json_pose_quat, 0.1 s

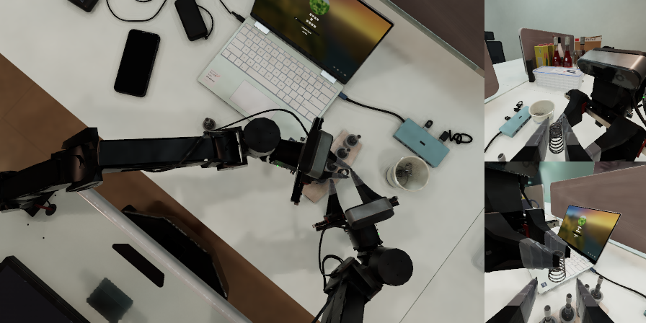R 464 -232 151, 54 84 -3, 84 -54 1, 41. L 469 -222 188, 36 -93 0, -93 -36 0, 14. Camera 294 -110 889, 10 7 -99, 62 -78 0
{"right": {"position": [0.464, -0.232, 0.151], "rotation": [0.328, -0.629, -0.348, -0.613], "gripper": 0.041}, "left": {"position": [0.469, -0.222, 0.188], "rotation": [0.401, 0.582, -0.402, 0.582], "gripper": 0.014}}

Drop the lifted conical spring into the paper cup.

{"right": {"position": [0.466, -0.227, 0.155], "rotation": [0.351, -0.619, -0.353, -0.607], "gripper": 0.042}, "left": {"gripper": 0.007}}
